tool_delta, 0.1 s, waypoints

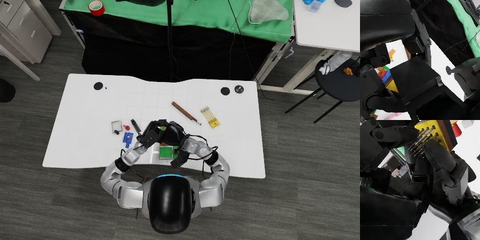R -44 876 270, -2 82 58, -98 -12 14, 20, tips 4 72 132, 3 100 128, -42 45 65. L -50 881 271, 88 46 -6, -14 13 -98, 33, tips 13 -64 127, 12 -105 132, -36 -43 61. Camera 1091, 0 93 36, 100 0 0

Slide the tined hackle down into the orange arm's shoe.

R500499501501500501508t500500500i500500500 L502500500500502501467i500500500m500500500
